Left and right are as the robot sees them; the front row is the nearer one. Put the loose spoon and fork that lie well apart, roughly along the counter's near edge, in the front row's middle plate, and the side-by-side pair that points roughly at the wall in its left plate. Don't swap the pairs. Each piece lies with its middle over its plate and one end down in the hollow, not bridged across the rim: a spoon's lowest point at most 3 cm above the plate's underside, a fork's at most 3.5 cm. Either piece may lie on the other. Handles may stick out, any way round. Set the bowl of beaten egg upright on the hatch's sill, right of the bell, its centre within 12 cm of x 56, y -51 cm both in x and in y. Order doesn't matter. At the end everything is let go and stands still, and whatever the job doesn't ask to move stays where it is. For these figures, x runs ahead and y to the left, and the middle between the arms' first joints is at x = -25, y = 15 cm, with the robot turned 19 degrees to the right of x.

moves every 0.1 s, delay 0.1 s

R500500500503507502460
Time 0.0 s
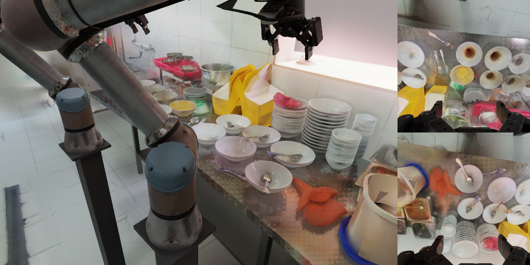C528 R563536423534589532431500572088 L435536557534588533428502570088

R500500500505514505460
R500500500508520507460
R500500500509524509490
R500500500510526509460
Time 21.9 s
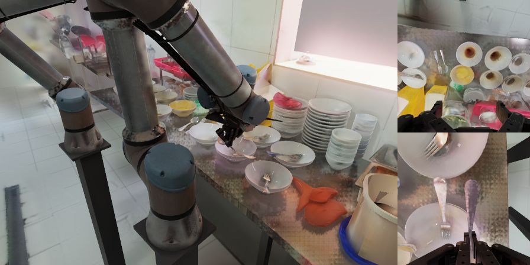C528 R529627461492596525409504458006 L435536557534588533428502570088

R511515506485534496494
R512515508486534494494
R512514509487535492494
R511513510489534491494
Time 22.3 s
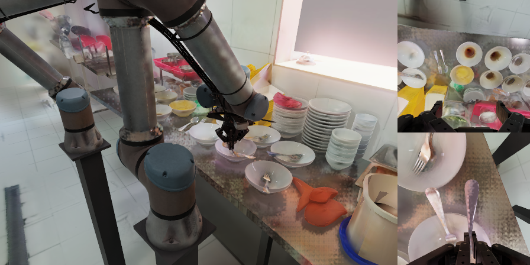C528 R532631462500599513401502484006 L435536557534588533428502570088

R511512511491533490494
R510510512493531489494
R509509512495528489494
R507507512496525490494
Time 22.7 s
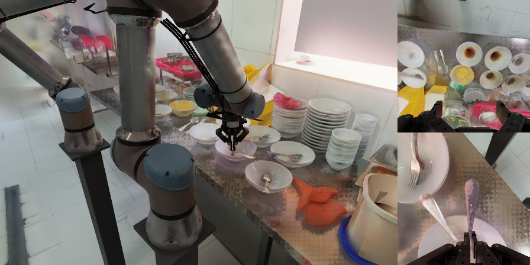C528 R535634464510599503401510511006 L435536557534588533428502570088

R506506511497521491494
R505504509498517492494
R503503507499513494494
R502501504499508496494
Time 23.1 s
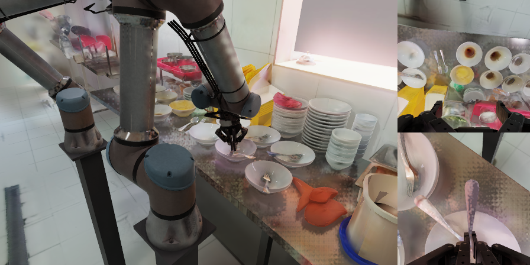C528 R536636467518598498406518528006 L435536557534588533428502570088

R501500503500505498494
hold
hold
hold
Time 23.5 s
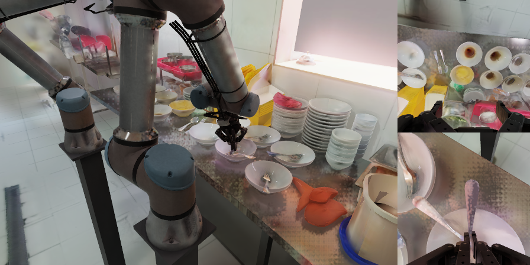C528 R537636468520598496408520533006 L435536557534588533428502570088

hold
hold
hold
hold
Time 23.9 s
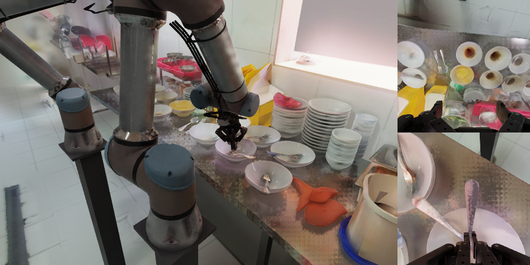C528 R537636468520598496408520534006 L435536557534588533428502570088

R500505499
R500509499
R500510499
R500510499
R500507499500500500519
R500506499500500500519
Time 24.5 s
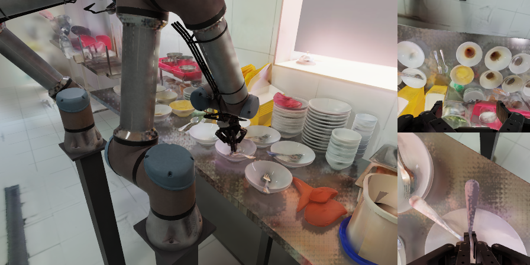C528 R537638468520598496408520534006 L435536557534588533428502570088

R500503499500500500519
R500501499500500500519
R500490500500500500516
R499481501
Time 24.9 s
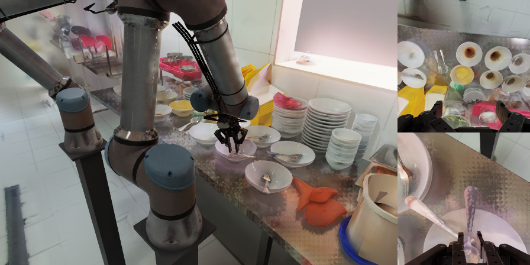C528 R537638468520598496408520534024 L435536557534588533428502570088

R493465511501505503500
R488452522502509506500
R480445535503514509500
R474442545504518512500
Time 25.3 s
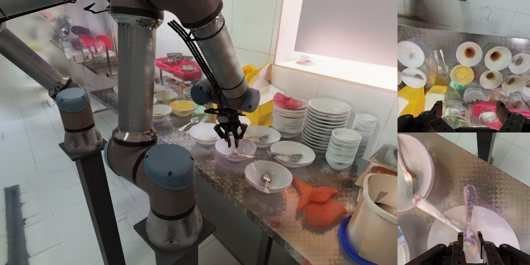C528 R535632470518598496409518537025 L435536557534588533428502570088

R469441551505520514500
R467442555505522515500
R474456542504517512500
R482469529503512508500
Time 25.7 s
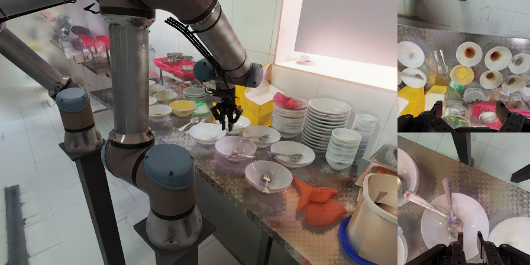C528 R529618482507600498415507551025 L435536557534588533428502570088

R489482516502507505500
R495491508501503502500
R497495504
R499497502
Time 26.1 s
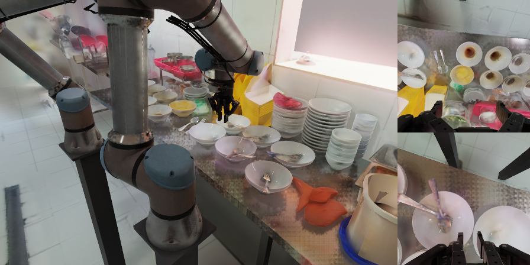C528 R525613487501600499419502558025 L435536557534588533428502570088

R500498501
hold
hold
hold
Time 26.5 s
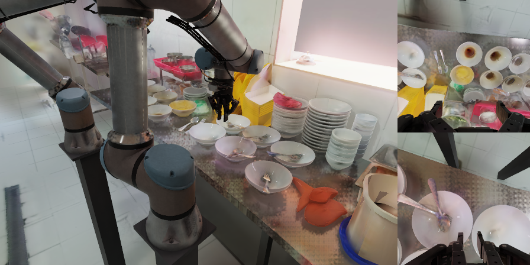C528 R525612488501600500419501558025 L435536557534588533428502570088

hold
R499502508
R495507530
R487515563
R474528599500501501500
R456544629
R460539608
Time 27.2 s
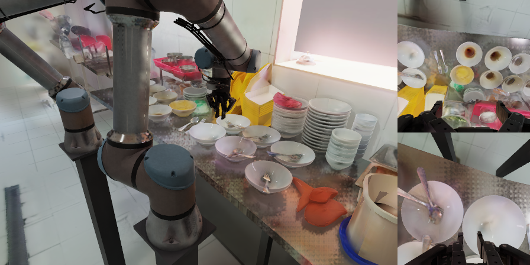C528 R523615501501600500419501558025 L435536557534588533428502570088

R442553618
R454542585
R437555593500501501500
R425565594
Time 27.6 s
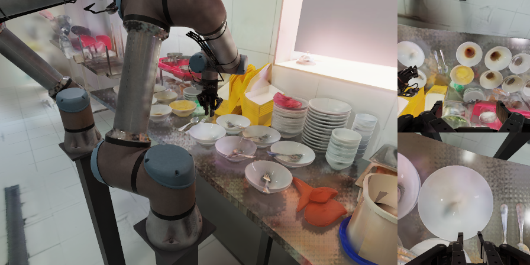C528 R511625528501600500419501559025 L435536557534588533428502570088

R437555574
R434557568
R445547550
R460534534
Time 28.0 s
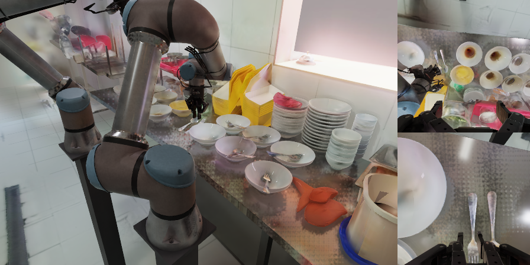C528 R496638547500600500419500559025 L435536557534588533428502570088

R474523521
R486514511
R493508505
R496505502
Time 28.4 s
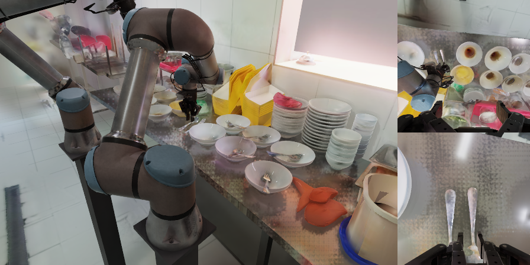C528 R488644554500600500419500559025 L435536557534588533428502570088

R498504501
R499503500
hold
hold
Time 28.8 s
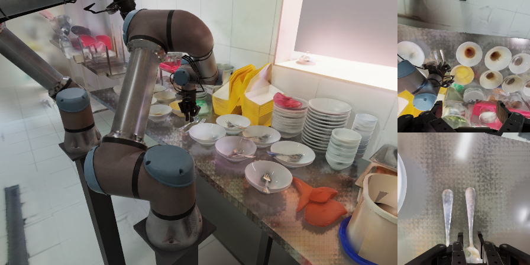C528 R488645554500600500419500559025 L435536557534588533428502570088

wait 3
R500505500
R499511501
R499517501
R499516501
